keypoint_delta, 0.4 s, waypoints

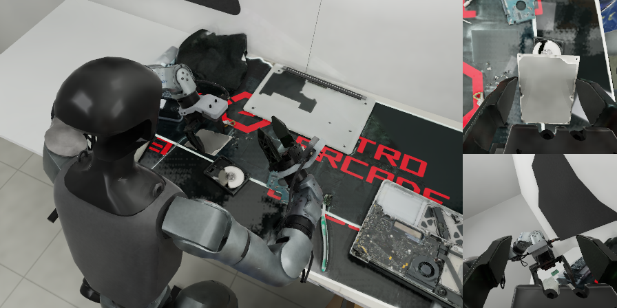R 79 659 525, -50 -58 65, 40 51 76, 81. L -43 768 570, 43 81 -39, -57 -9 -82, 71. Camera 864, 0 82 57, 100 0 0

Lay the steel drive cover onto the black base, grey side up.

R500500500498497497502502503 L512517485469531540464520518
